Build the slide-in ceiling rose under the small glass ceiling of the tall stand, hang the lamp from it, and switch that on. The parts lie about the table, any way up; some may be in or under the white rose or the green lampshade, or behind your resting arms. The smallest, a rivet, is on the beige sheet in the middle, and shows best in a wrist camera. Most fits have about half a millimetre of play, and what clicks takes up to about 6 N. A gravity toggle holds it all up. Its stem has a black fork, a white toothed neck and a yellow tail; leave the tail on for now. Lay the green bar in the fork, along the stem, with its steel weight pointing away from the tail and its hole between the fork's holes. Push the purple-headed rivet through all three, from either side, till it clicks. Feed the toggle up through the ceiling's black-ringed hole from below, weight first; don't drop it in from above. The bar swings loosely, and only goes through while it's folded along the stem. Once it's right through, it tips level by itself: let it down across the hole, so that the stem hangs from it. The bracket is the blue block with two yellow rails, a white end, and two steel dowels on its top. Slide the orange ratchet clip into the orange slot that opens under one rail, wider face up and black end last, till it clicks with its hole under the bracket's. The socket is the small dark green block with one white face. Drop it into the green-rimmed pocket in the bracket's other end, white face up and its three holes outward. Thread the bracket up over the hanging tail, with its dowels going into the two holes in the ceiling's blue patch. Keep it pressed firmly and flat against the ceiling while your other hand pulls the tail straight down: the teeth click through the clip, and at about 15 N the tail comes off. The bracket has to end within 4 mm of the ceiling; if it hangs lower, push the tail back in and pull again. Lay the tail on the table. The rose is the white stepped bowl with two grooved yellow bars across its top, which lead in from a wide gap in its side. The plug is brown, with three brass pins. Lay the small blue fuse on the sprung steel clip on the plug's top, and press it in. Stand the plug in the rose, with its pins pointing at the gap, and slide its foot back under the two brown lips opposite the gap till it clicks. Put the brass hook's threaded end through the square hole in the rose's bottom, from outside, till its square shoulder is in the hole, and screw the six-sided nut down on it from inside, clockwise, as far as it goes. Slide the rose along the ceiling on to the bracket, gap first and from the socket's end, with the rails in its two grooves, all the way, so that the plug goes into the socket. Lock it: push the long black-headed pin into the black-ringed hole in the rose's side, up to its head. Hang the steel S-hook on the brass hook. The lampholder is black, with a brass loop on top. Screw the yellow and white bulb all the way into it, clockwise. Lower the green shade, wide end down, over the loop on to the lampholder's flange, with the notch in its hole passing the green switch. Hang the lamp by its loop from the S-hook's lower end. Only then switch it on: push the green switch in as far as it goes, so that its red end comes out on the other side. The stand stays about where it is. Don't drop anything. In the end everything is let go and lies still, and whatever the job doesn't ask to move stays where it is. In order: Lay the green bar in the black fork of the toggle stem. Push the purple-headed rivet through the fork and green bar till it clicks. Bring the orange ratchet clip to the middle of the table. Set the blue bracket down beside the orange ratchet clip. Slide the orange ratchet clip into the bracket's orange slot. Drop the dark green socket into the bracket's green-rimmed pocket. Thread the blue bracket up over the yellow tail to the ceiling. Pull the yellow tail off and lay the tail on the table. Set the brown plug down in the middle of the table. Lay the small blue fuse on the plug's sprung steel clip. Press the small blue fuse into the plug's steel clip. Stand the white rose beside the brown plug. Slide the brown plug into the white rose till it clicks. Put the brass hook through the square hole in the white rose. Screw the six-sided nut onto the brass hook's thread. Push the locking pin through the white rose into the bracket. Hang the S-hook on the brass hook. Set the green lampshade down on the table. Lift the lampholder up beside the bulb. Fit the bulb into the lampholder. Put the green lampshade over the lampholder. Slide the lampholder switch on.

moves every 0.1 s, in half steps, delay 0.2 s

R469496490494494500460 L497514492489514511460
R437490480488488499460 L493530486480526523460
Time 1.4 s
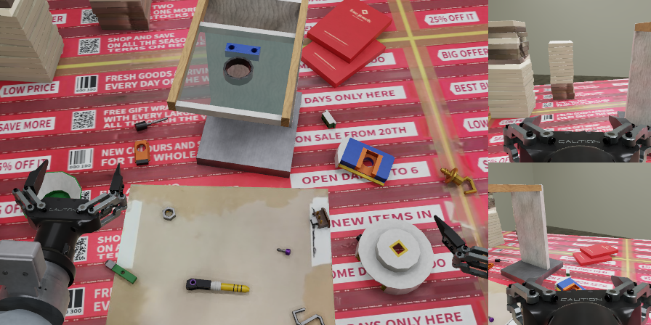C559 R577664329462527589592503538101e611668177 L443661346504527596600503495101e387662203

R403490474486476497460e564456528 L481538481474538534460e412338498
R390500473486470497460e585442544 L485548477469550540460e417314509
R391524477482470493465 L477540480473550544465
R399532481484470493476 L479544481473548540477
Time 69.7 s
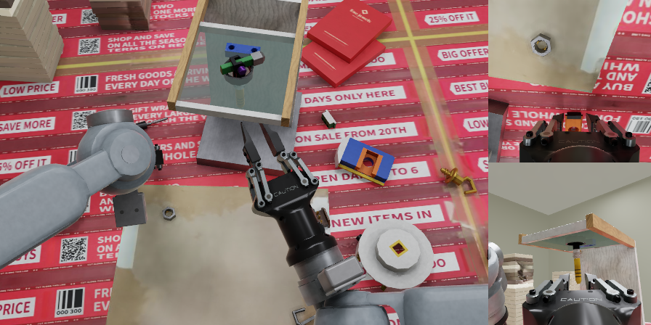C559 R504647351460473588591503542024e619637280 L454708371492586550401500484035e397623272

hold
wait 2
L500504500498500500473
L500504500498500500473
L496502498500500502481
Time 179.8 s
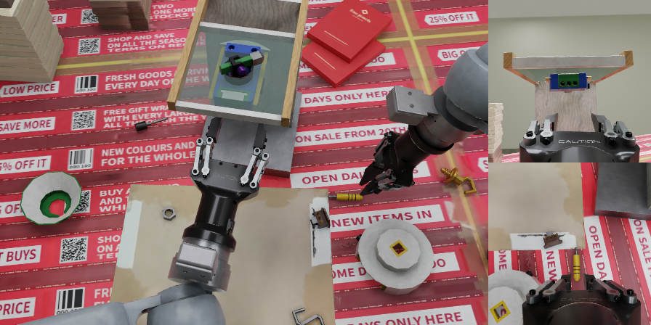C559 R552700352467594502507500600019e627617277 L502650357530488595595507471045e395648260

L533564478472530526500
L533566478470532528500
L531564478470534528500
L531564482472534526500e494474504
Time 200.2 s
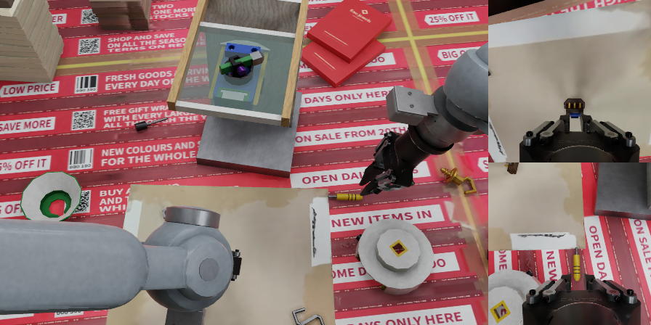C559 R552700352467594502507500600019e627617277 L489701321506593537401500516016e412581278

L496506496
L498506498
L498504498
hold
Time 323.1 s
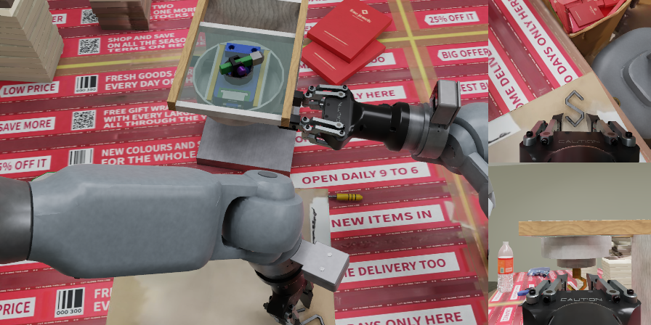C559 R507648358402494517517501599030e622653267 L524707300523596487451500413028e427594290

L500504502500500500485e508492501
L498504502500500502485
L498504502
L498504502
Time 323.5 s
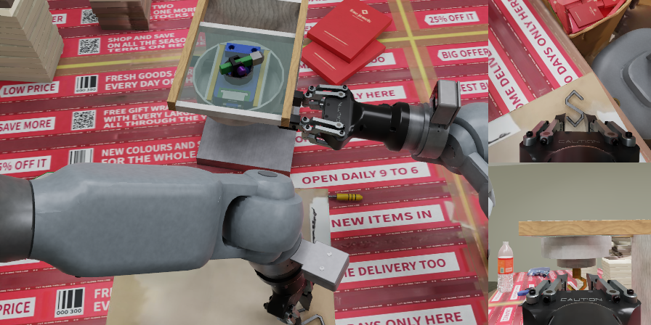C559 R507648358402494517517501599030e622653267 L524707300523596487451499413028e428593290

L498504502
L498504502
L498504502
L498504500
L498504500
L498504502
L498504502
L498482500
L498462500
L492446528514478499490
L482446555528456498490
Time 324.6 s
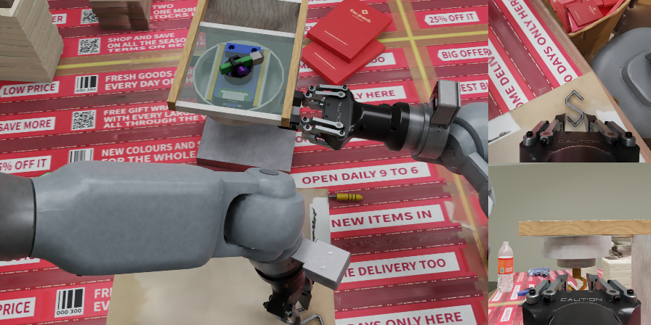C559 R507648358402494517517501599030e622653267 L523706300522597487451499413028e428591289

L472454554531450492490e467432460
L473460546529454490490e489408457
L452464553529450486490
L446464553529446478490
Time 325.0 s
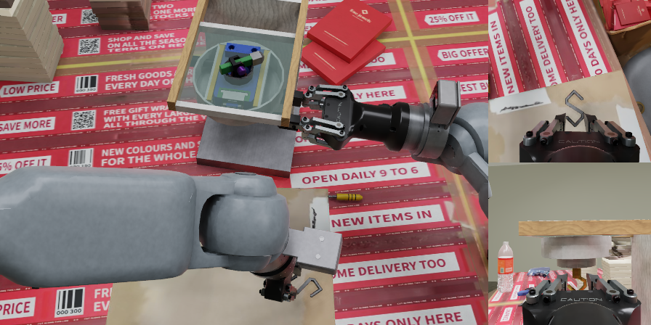C559 R507648358402494517517501599030e622653267 L520695312526596512480517403028e420584283

L438460554525444462490e392528439
L439456552523446451490e388538427
L432458558522446445490
L445460551520450441490
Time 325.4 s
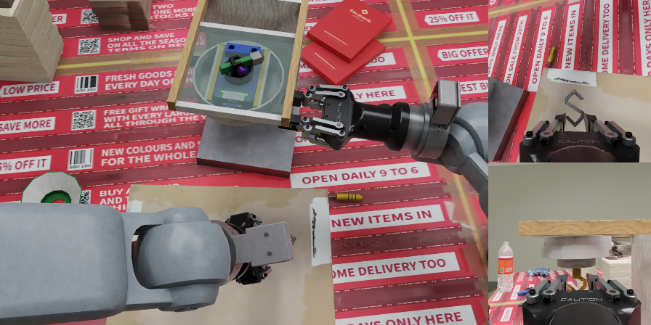C559 R507648358402494517517501599030e622653267 L507685328536580547532537413028e403585271

L453462549522454443490
L461462548525460448490
L471464544529464452490
L475464544531466456490
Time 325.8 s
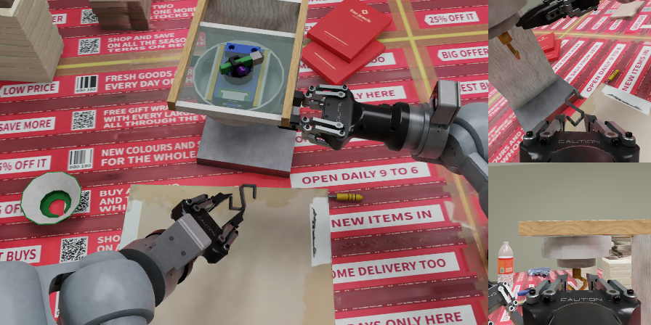C559 R507648358402494517517501599030e622653267 L496676339544552573571529436028e387599260

L487464541533470460490
L489464545537472462490
L497466546538476464490e533590542
L497468548540476467490e543596541
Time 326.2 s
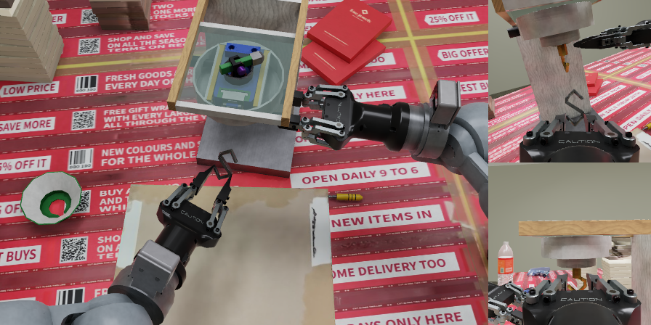C559 R507648358402494517517501599030e622653267 L492668348536519591591517461028e388614262

L499466548540480471490
L503468546538484472490
L499474540529488480490e534584506
L502484530521492487490e523580489
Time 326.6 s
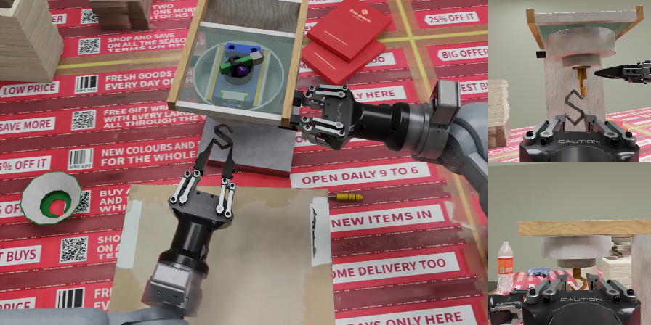C559 R507648358402494517517501599030e622653267 L492661356523484596597504477028e396631268

L493490520510494493490
L495492510
L498494504
L498496502
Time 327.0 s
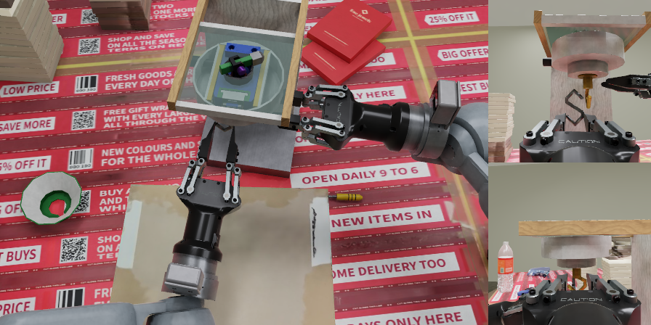C559 R507648358402494517517501599030e622653267 L493659360519475595598500480028e400641269

L498496502
L498496502
L498496502
L498496502
L498496502
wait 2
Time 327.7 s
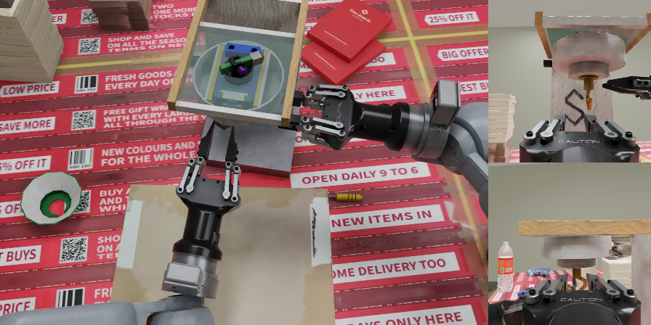C559 R507648358402494517517501599030e622653267 L493659360519475595598500480028e400641269

hold
L502500504500498502490
L505500508498498506490
L514500505e503526490
L520498499e505538484
L516508495
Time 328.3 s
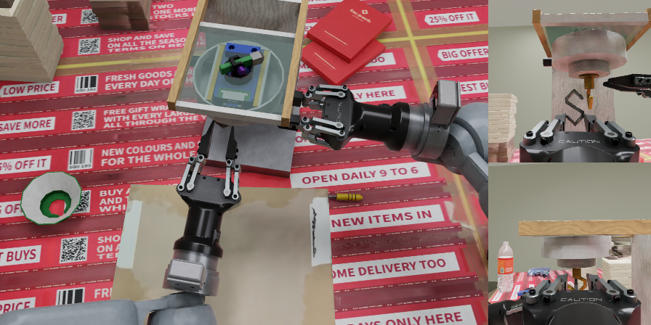C559 R507648358402494517517501599030e622653267 L494658361519476595598502481028e401642269

L518504497
L516510497
L514512497e509534489
L512516499e507538482
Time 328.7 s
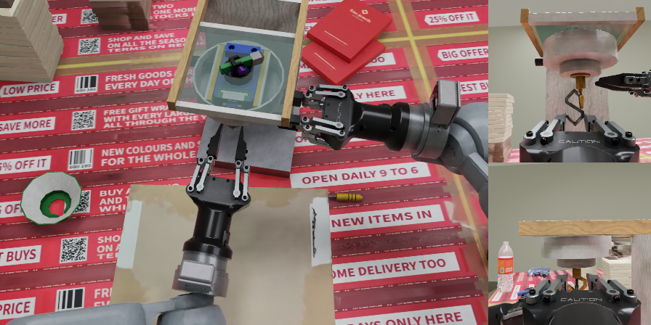C559 R507648358402494517517501599030e622653267 L497660360518476595598502481028e402648267

L508518501
L506508500
L504502498
L502500500
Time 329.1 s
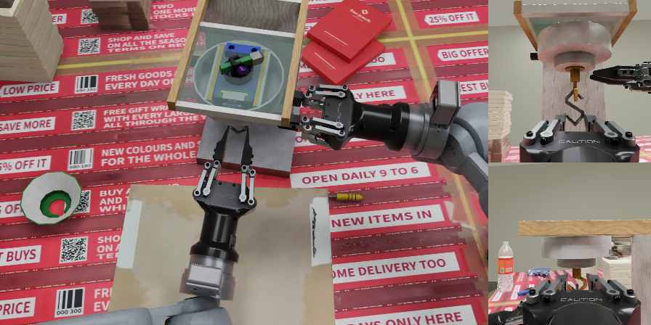C559 R507648358402494517517501599030e622653267 L498662360518476595598502482028e403652266

hold
L502500498500500500514
L502500498500500500513
L502500498500500500510
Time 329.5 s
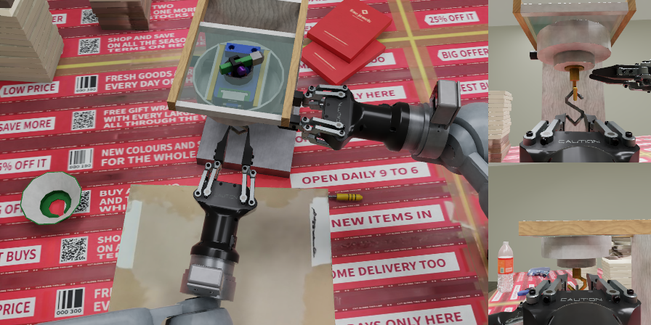C559 R507648358402494517517501599030e622653267 L498662360518476595598502482029e403652266

Le499516486
L501504484e495522478
L494510472
L492510465
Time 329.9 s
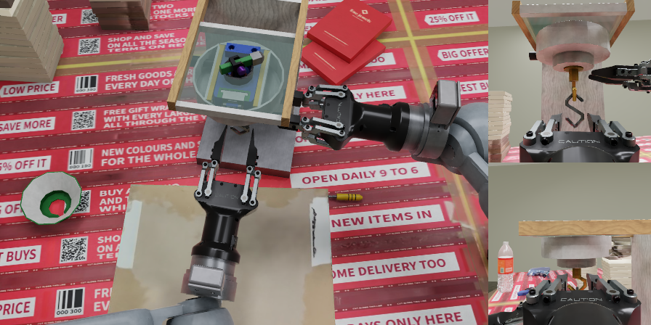C559 R507648358402494517517501599030e622653267 L499662359518476595598502482039e403653264

L494510464
L498508476e491516477
L501506492e497514484
hold
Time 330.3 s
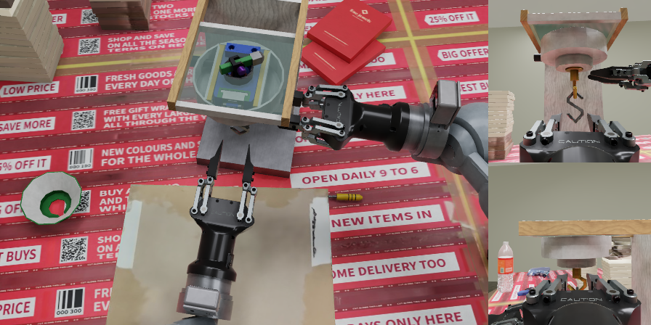C559 R507648358402494517517501599030e622653267 L497664353518476595598502482039e401656260

hold
hold
hold
L478510493489492509476
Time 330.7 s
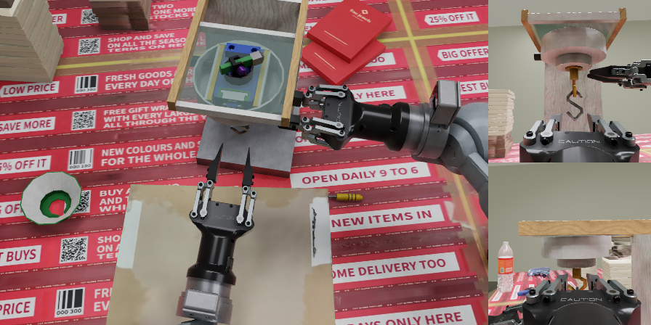C559 R507648358402494517517501599030e622653267 L497664353518476595598502482039e400657259

L457520487477484521476
L437520480464480530482
L429520475458478535495e462482465
L423516475456480537500e462484461
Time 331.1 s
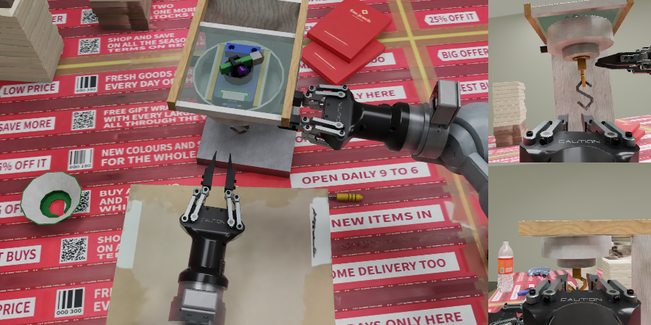C559 R507648358402494517517501599030e622653267 L489670351510495599599515491017e397654256

L421522475454484535500
L417514481454488537500
L417518485452490537500
L413520488452490537500
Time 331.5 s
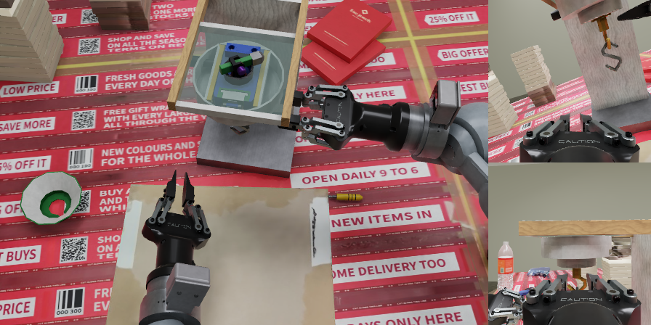C559 R507648358402494517517501599030e622653267 L472676347494531595591540493016e390647252

L409524488452492537500
L406528492454492533500
L404534494456490531500e498326556
L400544490456488531500e517324553
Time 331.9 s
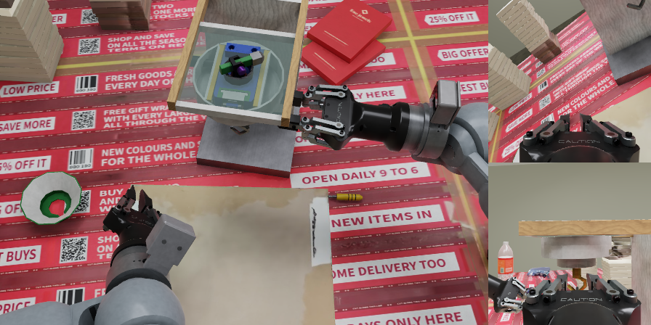C559 R507648358402494517517501599030e622653267 L457682344479556580581556481016e387635255

L400550490456488527500
L420544491465490520500
L438532496477492515500e540408527
L468518496488496507500
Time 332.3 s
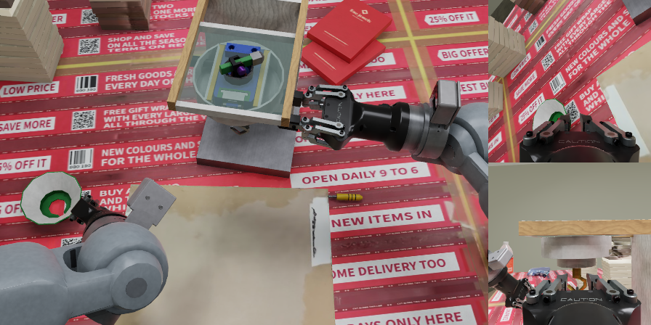C559 R507648358402494517517501599030e622653267 L439691342463573557572562468016e390604264

L484504501
L496502500
hold
hold
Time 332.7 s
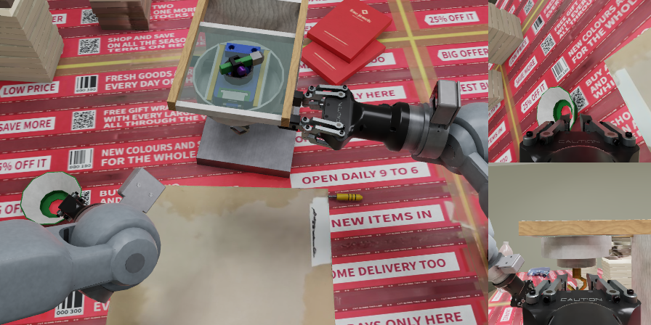C559 R507648358402494517517501599030e622653267 L433694342458575551570562465016e394594267

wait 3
L487518509
L475536518498504500500
L467544520e509494509
L471536520e519482515
L483520519
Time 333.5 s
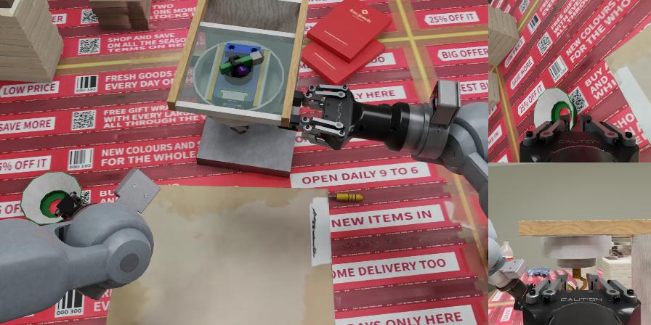C559 R507648358402494517517501599030e622653267 L430699344459576550569562463016e394595267

L487512511
L496506506e515484511
Le515482509
hold
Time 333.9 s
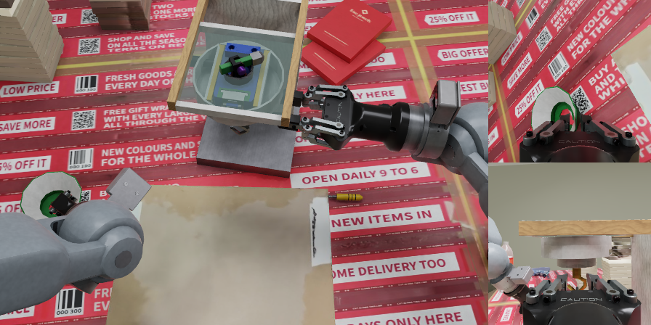C559 R507648358402494517517501599030e622653267 L427703347459576550569562463016e396593269

hold
hold
L500500500500500500484
L498500500500500500484
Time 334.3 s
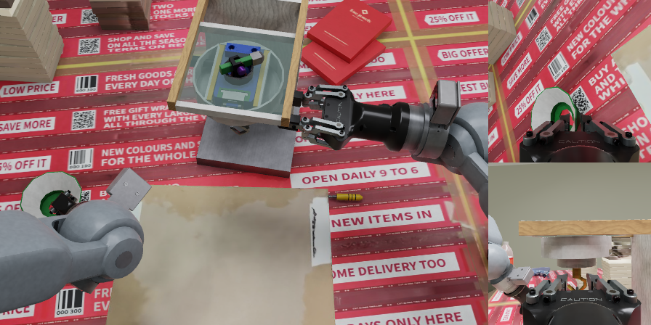C559 R507648358402494517517501599030e622653267 L427703347459576550569562463016e398591270

L498500500500500500491e517478509
L500504498e517480509
L500504496
L500504496
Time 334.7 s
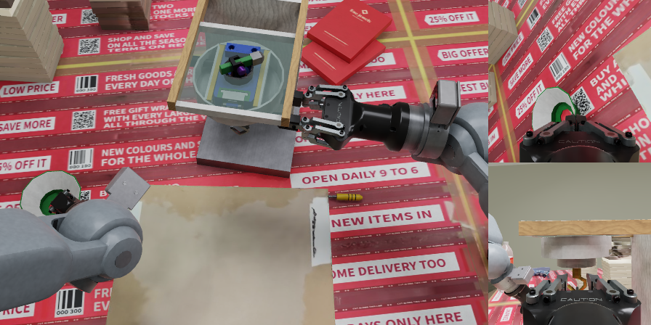C559 R507648358402494517517501599030e622653267 L427703348459576551569562463002e399589271

L500504496
L500504496
L500504496
L500502496
L500502496
L500502498
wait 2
L500502498
R500500500500500500540 L500482496
R500500500500500500540 L500462496
R501506490504502496531 L520428495497500490499e502430468
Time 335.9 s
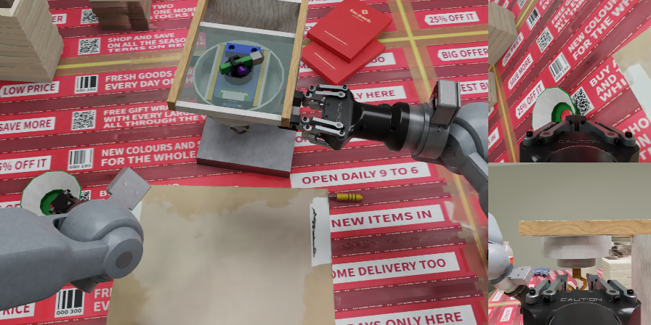C559 R507648358402494517517501599040e622653266 L427702347459576550569562463002e400585270

R501514480508504495512 L543408491491500477499e499412450
R500520468512504493500 L553394489488502469499
R498524464513506491500 L555402480484500463499
R497526458515508491500 L556406478484496461499e555368431
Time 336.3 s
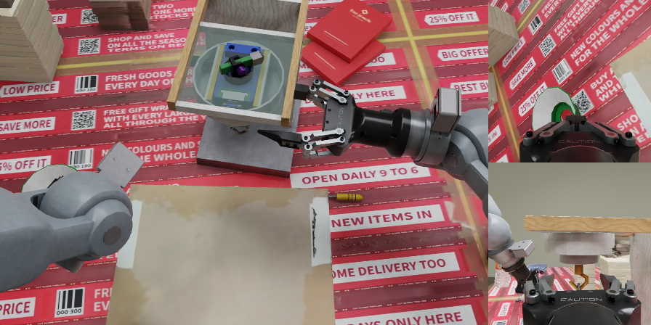C559 R507650356402497519519495598071e625652263 L434688343471585543577548458002e402571262

R495526452517506489500 L552412475484494463499e574374435
R490534439519508485500 L550424469485492459499
R486538433523510483500 L559432462485492455499
R477548416525508480500 L567460452491494449499e498470440
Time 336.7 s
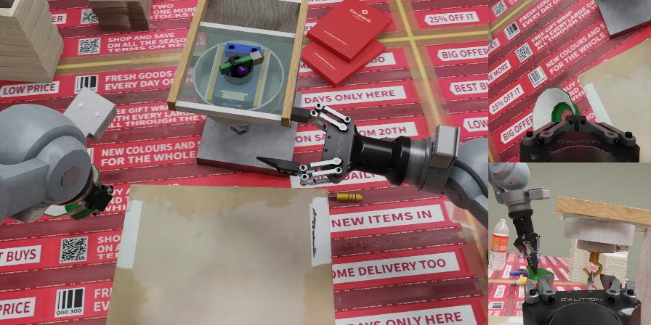C559 R508655350403502525525483595071e630650256 L446673337495595531588520456002e408552250

R472552410528510476500 L573478451501494450499e466498440
R467546414525508478500e521492451 L570508444511498453499
R465542420521506479500e510502463 L567518452521502455499
R468534440519506483500 L563526458523506455499
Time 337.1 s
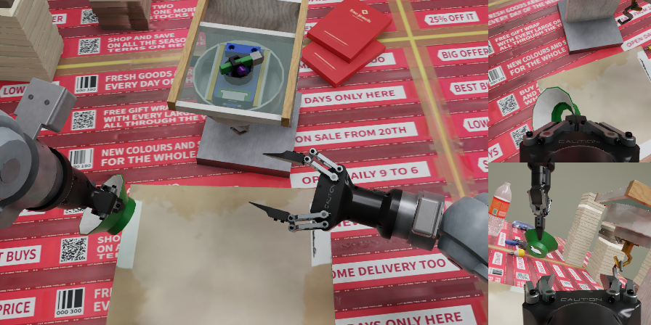C559 R504667334408513536528458586071e637645246 L462666327531590531590483459002e403551236

R470530444517504485500 L560524466525506456499e418586467
R471530452515504485500 L554522473525506456499e427594475
R473528456513502487500 L554522475525508458499
R474524462511502489500 L547518483523510459499
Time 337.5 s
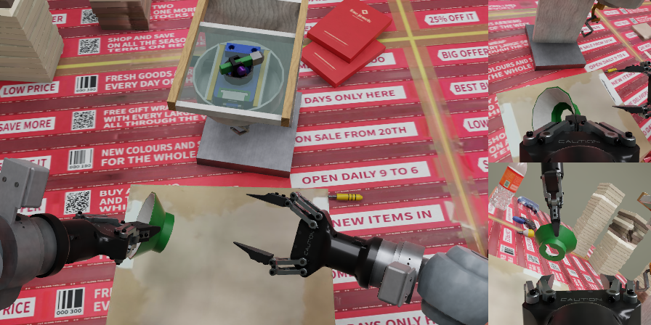C559 R499674325412519543526443578071e638646241 L474670321559568544579463451002e387567230

R476524466511502489500 L543514487522510463499
R480516473508502493500 L528508500518506473499
R483512479504500494500 L522504501513504481499
R491506487 L510498507511502491499e493526508
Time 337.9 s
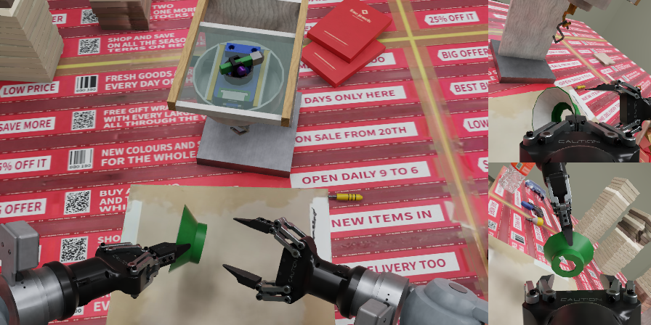C559 R495679320414522547523435573071e637648241 L482674318575546547566453441002e379581230

R494500494 L502498504
R498498498 L499492508
L500494506
L500496504
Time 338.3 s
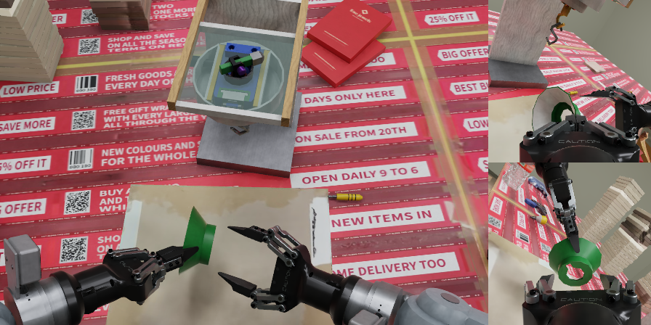C559 R494680318415523547522434572071e636649241 L484674317579538548562452438002e378586232

L500496504
L500496504
L500496504
L500496504
L500496504
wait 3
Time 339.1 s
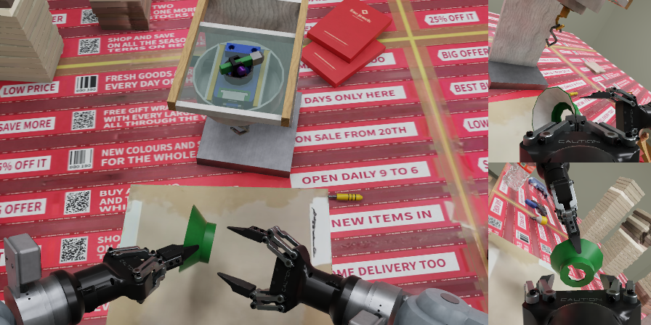C559 R493680318415523547522434572071e636650241 L484674318579538548562452437002e378586232

hold
R487504509500504498500
R473508518500506496500
R465506518
R471508520
R481510517
R487506513
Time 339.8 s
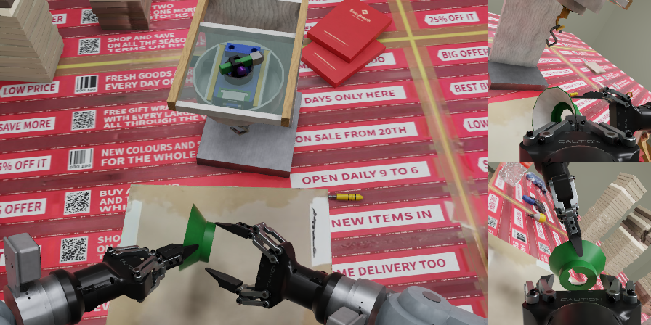C559 R488681321416524549522434571071e632655244 L484674318579538548562452437002e378586232

R495504508
R500502504
R502504502
R502504502
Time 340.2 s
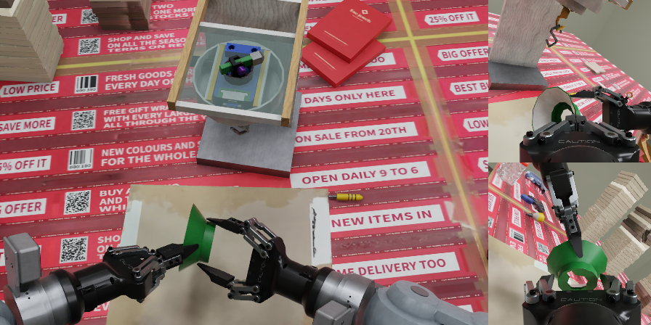C559 R486682322416524549522434571071e630658246 L484674318579538549562452437002e378586232

R502504502
R502502502
R502502502
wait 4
R500502502500500500471
R500502502500500500471
R498500500500500500479
R496498498500500500486
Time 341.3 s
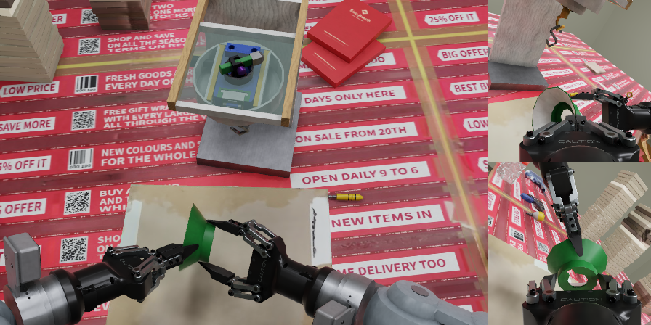C559 R486682323416525549522434571061e630658246 L484674318579538549562452437002e378586232

R498498498500500500486
R498498498500498500486
hold
hold
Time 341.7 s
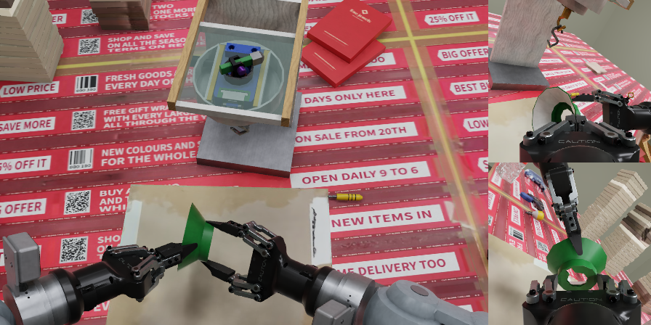C559 R486682323416525549522433571058e630658246 L484674318578538549562453438002e378586232

hold
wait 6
L500500498498502500514
L500500498498502500508
L500500500500500500506
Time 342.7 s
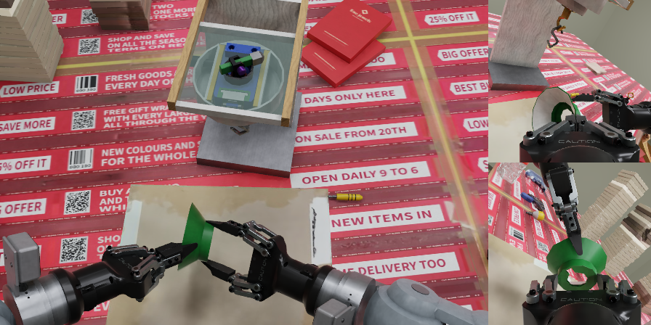C559 R486682323416525548522433571058e630658246 L484674318579538548562452438004e378586232

L496502504
L478492493
L459484481
R504504504 L449482477
